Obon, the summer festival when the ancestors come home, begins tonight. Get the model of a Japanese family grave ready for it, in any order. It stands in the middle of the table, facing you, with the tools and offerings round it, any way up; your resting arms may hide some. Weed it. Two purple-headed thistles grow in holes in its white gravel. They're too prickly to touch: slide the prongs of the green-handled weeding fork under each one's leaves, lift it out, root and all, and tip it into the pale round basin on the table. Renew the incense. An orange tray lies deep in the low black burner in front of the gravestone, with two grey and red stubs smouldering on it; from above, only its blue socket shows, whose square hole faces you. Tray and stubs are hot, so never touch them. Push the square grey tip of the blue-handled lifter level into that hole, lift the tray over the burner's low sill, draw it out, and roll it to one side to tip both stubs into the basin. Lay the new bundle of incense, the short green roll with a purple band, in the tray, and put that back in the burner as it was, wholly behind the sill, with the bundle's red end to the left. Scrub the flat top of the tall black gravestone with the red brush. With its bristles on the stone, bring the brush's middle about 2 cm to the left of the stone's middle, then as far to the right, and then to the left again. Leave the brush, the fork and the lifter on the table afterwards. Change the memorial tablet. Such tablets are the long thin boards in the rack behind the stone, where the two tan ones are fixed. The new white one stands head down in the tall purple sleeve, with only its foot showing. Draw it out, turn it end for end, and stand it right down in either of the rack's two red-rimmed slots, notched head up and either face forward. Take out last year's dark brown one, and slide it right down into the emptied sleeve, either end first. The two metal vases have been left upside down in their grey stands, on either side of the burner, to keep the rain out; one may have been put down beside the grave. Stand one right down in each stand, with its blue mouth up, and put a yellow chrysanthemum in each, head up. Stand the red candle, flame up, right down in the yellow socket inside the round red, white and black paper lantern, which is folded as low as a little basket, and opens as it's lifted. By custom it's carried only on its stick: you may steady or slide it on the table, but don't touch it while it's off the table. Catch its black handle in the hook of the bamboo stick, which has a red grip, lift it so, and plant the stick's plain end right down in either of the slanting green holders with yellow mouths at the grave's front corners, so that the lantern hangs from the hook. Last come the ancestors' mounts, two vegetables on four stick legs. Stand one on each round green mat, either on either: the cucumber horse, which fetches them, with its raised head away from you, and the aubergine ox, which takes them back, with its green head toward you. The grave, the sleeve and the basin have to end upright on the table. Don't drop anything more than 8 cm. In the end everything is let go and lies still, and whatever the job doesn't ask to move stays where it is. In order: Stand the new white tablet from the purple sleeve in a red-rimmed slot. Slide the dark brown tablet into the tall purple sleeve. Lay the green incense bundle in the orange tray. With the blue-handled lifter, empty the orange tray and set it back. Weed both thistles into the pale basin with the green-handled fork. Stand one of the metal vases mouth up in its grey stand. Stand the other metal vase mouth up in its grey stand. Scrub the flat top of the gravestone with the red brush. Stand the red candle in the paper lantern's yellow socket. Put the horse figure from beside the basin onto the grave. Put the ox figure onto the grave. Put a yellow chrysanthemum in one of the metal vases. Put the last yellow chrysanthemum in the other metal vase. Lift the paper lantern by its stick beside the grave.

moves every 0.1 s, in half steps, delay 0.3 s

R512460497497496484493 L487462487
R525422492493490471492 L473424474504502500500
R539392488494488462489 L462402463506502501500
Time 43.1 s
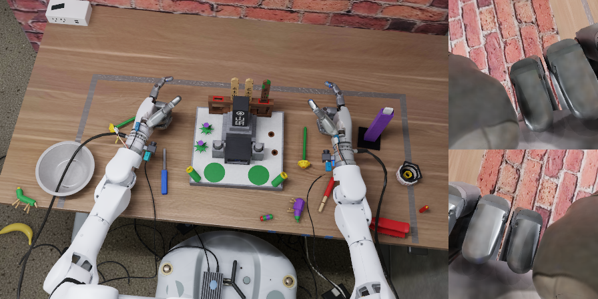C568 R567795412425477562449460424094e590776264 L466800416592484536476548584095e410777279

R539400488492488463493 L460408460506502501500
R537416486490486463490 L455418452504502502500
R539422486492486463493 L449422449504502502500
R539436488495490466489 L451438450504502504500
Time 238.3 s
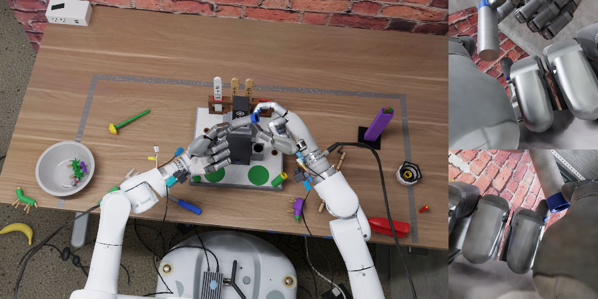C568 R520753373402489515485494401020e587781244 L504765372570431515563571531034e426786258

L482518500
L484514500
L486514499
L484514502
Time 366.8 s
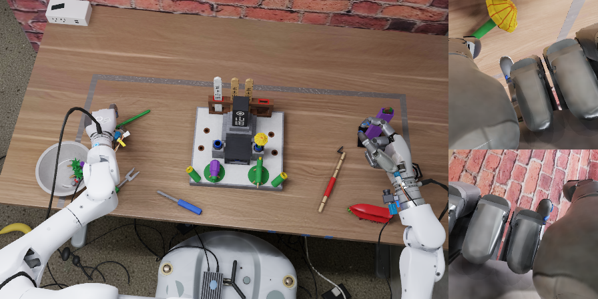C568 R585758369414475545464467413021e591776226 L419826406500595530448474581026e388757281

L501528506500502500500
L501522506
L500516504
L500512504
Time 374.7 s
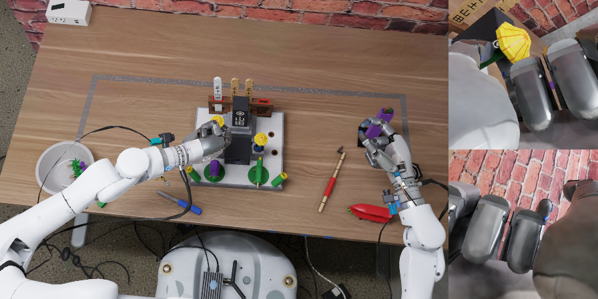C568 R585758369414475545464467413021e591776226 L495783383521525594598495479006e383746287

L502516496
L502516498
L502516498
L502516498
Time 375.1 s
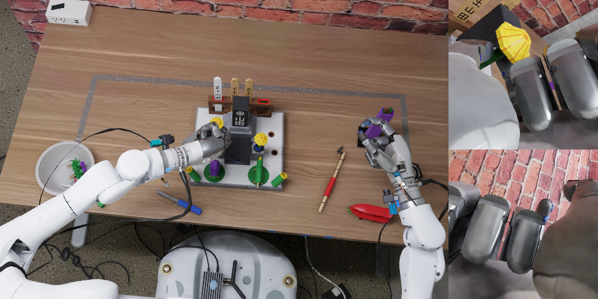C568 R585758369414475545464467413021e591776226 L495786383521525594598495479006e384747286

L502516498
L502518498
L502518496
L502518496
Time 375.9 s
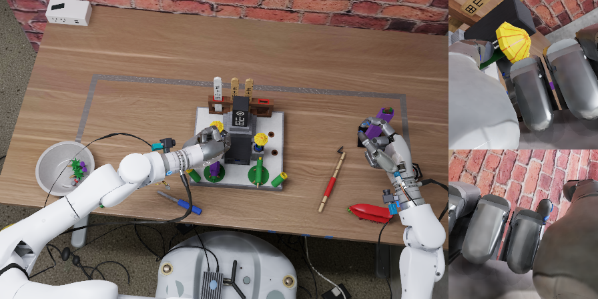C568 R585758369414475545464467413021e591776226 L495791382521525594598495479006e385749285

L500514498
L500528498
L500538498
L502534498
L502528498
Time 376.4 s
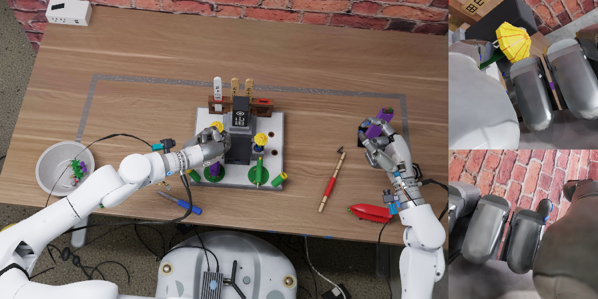C568 R585758369414475545464467413021e591776226 L495794383521525594598495479006e385750285

L500522498
L500516498
L500514498
L502516498
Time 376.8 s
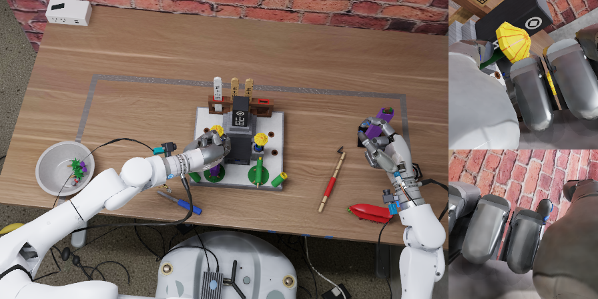C568 R585758369414475545464467413021e591776226 L495799383521525594598495479006e386752285

L502518498
L502518498
L500510498
L500506498
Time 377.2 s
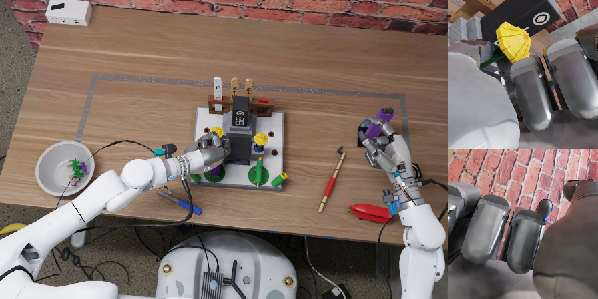C568 R585758369414475545464467413021e591776226 L495801383521525594598495479006e387753284

L502502498
hold
hold
hold
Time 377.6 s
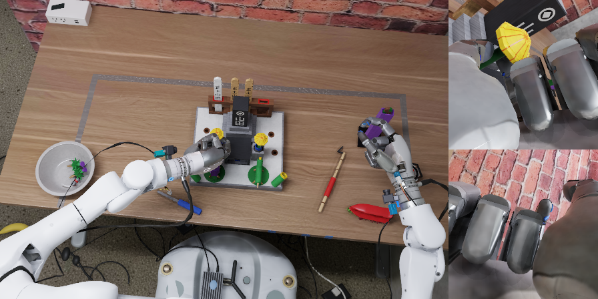C568 R585758369414475545464467413021e591776226 L495802382521525594598495479006e387754284

hold
L500500498500500502520
L500500500500500502520
L500500500500500500511
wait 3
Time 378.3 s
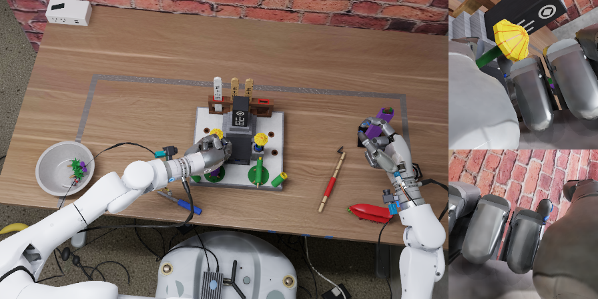C568 R585758369414475545464467413021e591776226 L495802382521526594598495479021e387754284

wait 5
L497494492
L497488484
L493480473
L493474465
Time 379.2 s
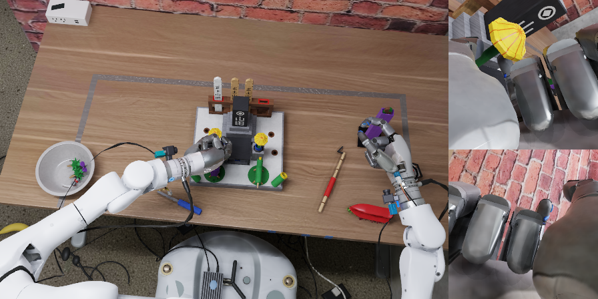C568 R585758369414475545464467413021e591776226 L495802382521526594598495479021e386753284

L490472459
L492468457
L523482464494498501500
L557496470486494499500
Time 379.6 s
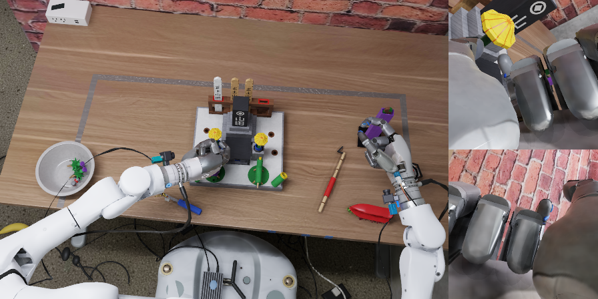C568 R585758369414475545464467413021e591776226 L493798374521526594598495480021e384750281

L578498475484494496500
L555492485492498497500
L553498485492500499500
L561504484488498499500
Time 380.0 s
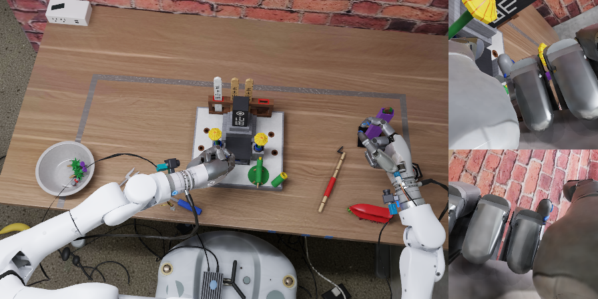C568 R585758369414475545464467413021e591776226 L502797369518534592598492484021e386752283

L578504477486500497500
L553498485492500499500
L549504487492502499505
L557510485490502501505
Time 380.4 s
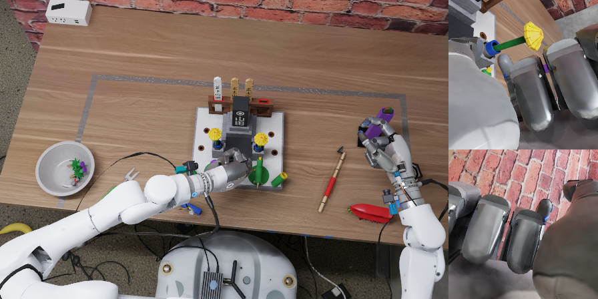C568 R585758369414475545464467413021e591776226 L512798366517541590599491486021e392759287

L572512479488504501500
L551506487492504501500
L549508489492504501500
L555516487490504503500
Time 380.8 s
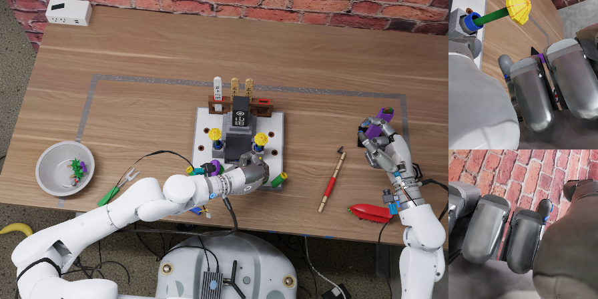C568 R585758369414475545464467413021e591776226 L525801362518548586598489485025e403765293

L572516479488506501500
L547510488494504501500
L545512488494506503500
L555522485492508505500
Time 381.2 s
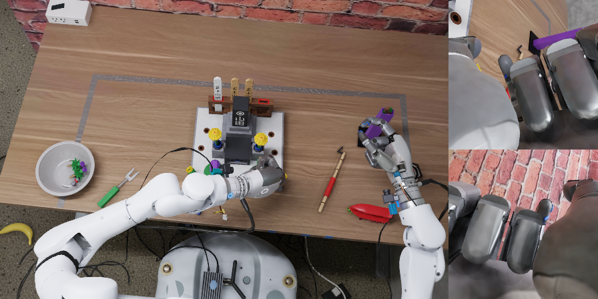C568 R585758369414475545464467413021e591776226 L535803359521554582598489483025e412769297

L570522479490510505500
L545514488494506503500
L543518490494508505500
L553526487493510507500
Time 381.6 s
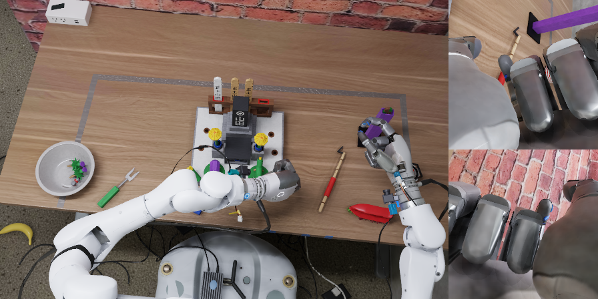C568 R585758369414475545464467413021e591776226 L546807356523558578597490478025e422770302

L566530480493512507500
L543518488494508505500
L539526488494510505500
L549534489495512507500
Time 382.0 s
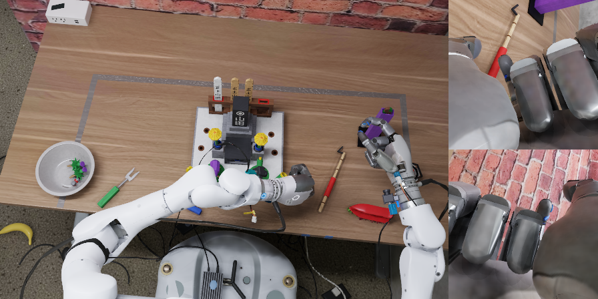C568 R585758369414475545464467413021e591776226 L555811353526563574596492474025e430770305

L557538485495514509500
L541524488497510506500e540480524
L529524493499508506500
L526524496499508506500
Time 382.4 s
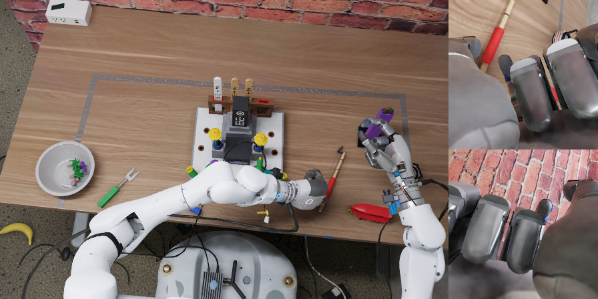C568 R585758369414475545464467413021e591776226 L564817350529567569594494466025e439768309

L526524494499510506500
L522518498499508506500
L516514500500506504500
L514510499
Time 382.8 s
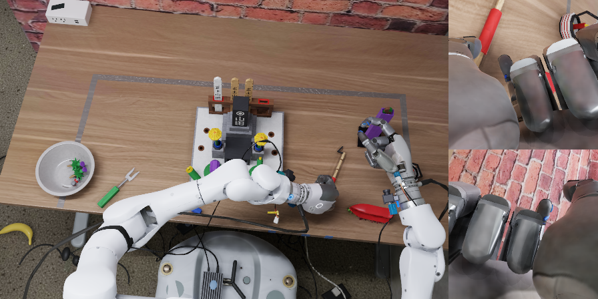C568 R585758369414475545464467413021e591776226 L570823348530569565592497461025e447765312

L510512497500504502500
L512510497498504504500
L512508499
L512508499500504502500
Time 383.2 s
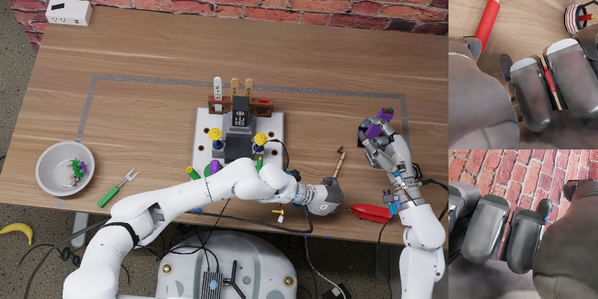C568 R585758369414475545464467413021e591776226 L573825348531570564591498458025e450764313

L506506497
hold
hold
hold
